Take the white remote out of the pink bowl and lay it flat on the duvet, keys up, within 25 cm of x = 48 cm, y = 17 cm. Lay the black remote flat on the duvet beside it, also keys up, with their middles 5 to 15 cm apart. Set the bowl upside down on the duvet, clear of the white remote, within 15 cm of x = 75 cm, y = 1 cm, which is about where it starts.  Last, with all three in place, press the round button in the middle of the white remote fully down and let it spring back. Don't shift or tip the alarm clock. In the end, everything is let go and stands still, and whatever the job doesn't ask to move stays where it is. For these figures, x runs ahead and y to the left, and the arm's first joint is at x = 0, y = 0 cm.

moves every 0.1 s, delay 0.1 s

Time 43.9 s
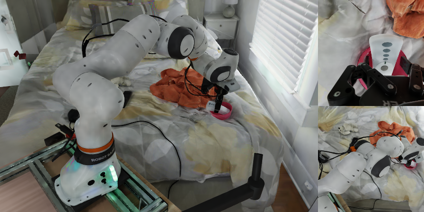C534 R580702544497599515528486595072e505578466

R499500499500500501460
R499500499500500501460
R499500499500500501460
R499500499500500501460
R499500499500500500460
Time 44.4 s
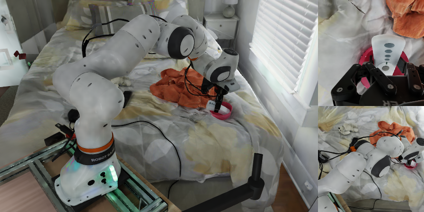C534 R580702544496599515528486595057e505578466

R499500499500500500460
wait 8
R493489497
R487479495499500500490
R474460490
R463442488498500499490
R455443484496501497490
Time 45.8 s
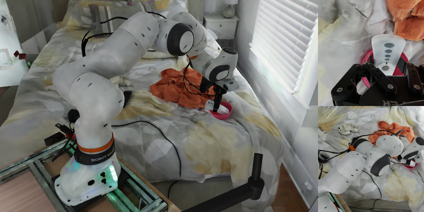C534 R577699543496599515528487595057e503573466

R449451480494502495490
R447463476492502493490
R459476477493501494490
R461485476493501493490
R463490476494501492490
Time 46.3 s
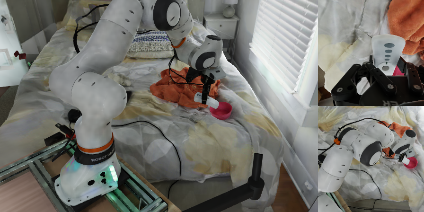C534 R560687540500600509530492595057e491555466

R460493475493501490490
R467492481495501492490
R464491483496500492490
R463489483497500492490
R460489481497500491490
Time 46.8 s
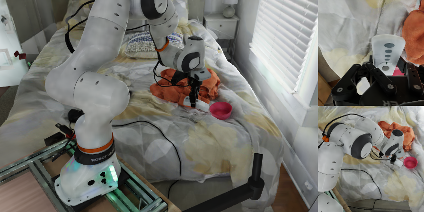C534 R545688533508600501532496595057e479547467

R467489484498500493490
R464489485499500493490
R463489485500500493490
R460490483500500493490
R466490487500500495490
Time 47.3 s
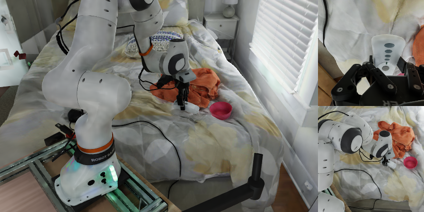C534 R533689528515599498534496594057e470542468

R465493488501499496490
R465497488501499496490
R464499488502499496490
R469499490502499496490
R473502493502499497490
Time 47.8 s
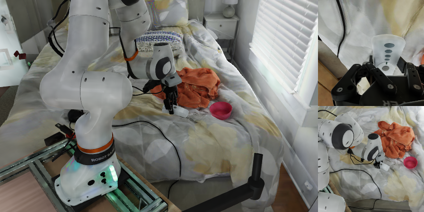C534 R517692521519598498536495593057e460540468

R479503496
R484504498
R488504500
R490504502
R491504504
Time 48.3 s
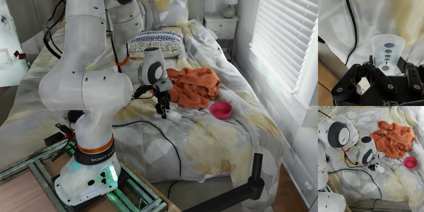C534 R511695518520598498536495593057e456540468

R492505506
R492505507
R492506507
R492506507
R493504507
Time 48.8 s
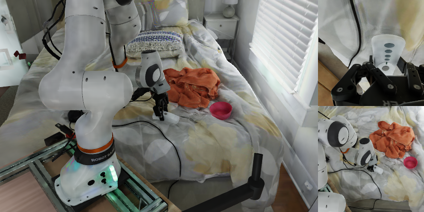C534 R508697517520598498536495593057e455540469

R495502508
R497500509
R498499510
R498499510
R498499509
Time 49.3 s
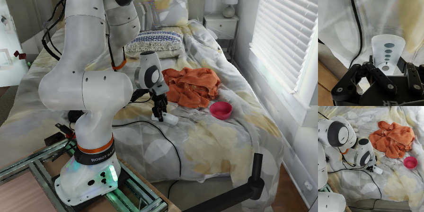C534 R507698517521598498536494593057e455541470

R499500507
R500500505
R501500504
R502500502
R502500501
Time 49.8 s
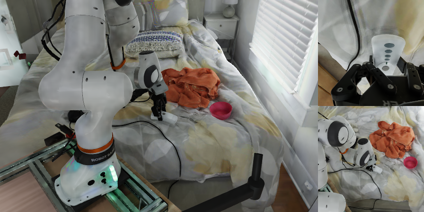C534 R506698519521598500535493594057e455541470

hold
R502501499
R502501499
R502501499
hold
hold
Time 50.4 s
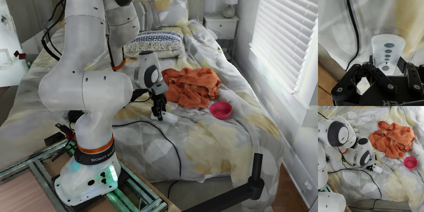C534 R506698519521598500534493594057e455541470

R501502499
R500505499
R499507500
R499509500
R498510501
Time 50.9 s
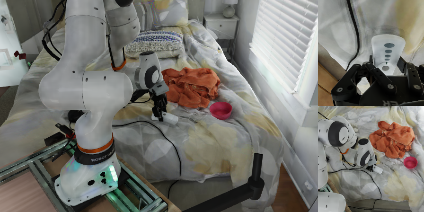C534 R507699518521598499535493594057e455542471

R498510502
R498510503
R498511503
R498510503
R498510503
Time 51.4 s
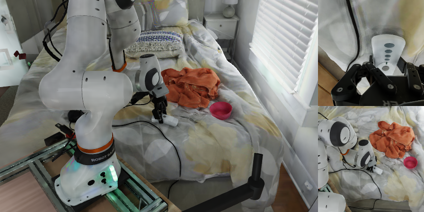C534 R507702518521598498534494594057e456544472

R498510503
R500500500500500500490
hold
hold
hold
R500500500500500500518
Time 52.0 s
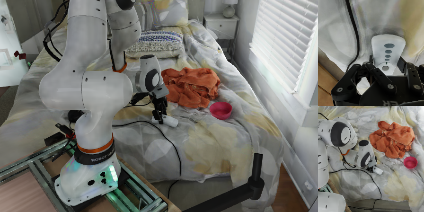C534 R507703518521598499534494594057e456545473

R500500500500500500518
R500500500500500500518
R500500500500500500512
hold
hold
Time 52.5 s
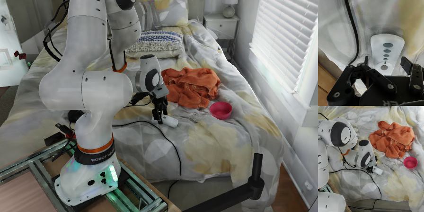C534 R507702518521598499534494594075e456545473

hold
hold
hold
hold
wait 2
R500489499500499500500
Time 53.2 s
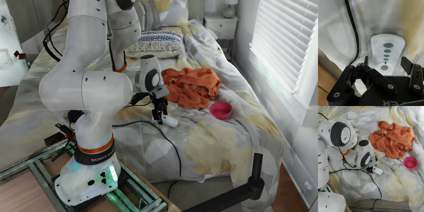C534 R507703518521598499535494594075e456545473

R500479499500498500500
R495459502500495500500
R489441504500493501500
R481444505500487502500
R475455504501481502500
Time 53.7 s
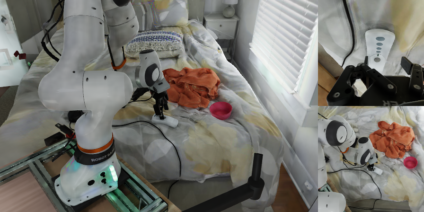C534 R509694522524597501529492595075e453541470

R471471502500477502500
R471483502500475501500
R470490507501474500500
R469493512502473500500
R468494515503472499500
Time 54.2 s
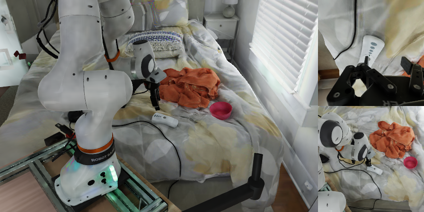C534 R500686527522597507502492600075e451534463

R469493516503472499500
R470493516503473499500
R470493516503473499500
R470493517504473498500
R471493518504473498500
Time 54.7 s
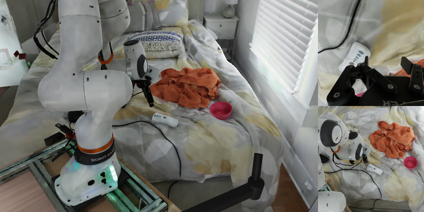C534 R489686535521596516468491594075e449535464

R471494518504473497500
R471496518504473497500
R471497519504473496500
R470498520504473496500
R470499521504473496500
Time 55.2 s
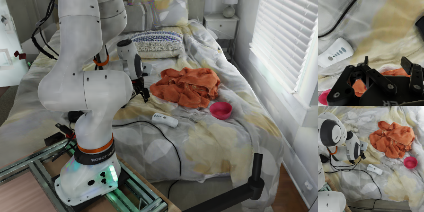C534 R479684542518595527439490579075e448535464

R469500523505473495500
R470500525505473495500
R470501525505473494500
R471501526505473494500
R471501526506473494500
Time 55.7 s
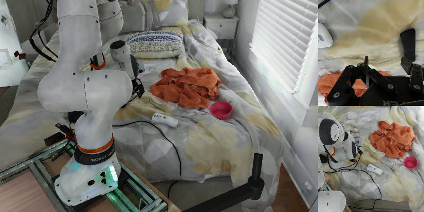C534 R468683550514592536416491554075e445537466

R469503528506475494500
R468504529505478494500
R468505528505481495500
R476504522504486496500
R480504519503488497500
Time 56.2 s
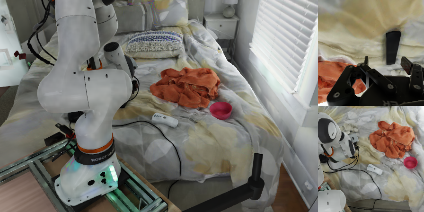C534 R456684560510589544404496528075e440542470

R484503516503489497500
R485502516503490498500
R486502514503491498500
R487502512503492499500
R488502510502493499500
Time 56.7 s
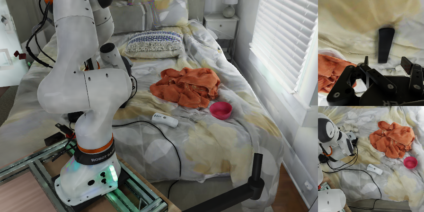C534 R452685564509588547402499520075e437545472

R489502509502493499500
R489502509502494499500
R489502509502494500500
R491501507502494500500
R493501505502495500500
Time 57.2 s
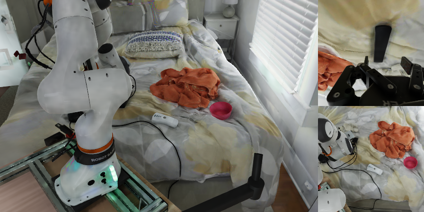C534 R449686567508587548401501515075e435546473

R495501503502496501500
R496500502501497501500
R496500502
R496500502
R498500502
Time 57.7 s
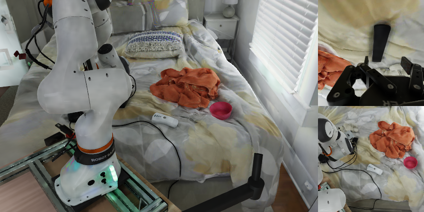C534 R448686568507587549401501512075e435547474

hold
hold
hold
R498500500
R497500500
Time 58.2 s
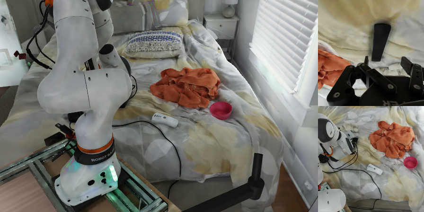C534 R448686568506587549401501511075e436547474

R497500499
R498500499
hold
hold
hold
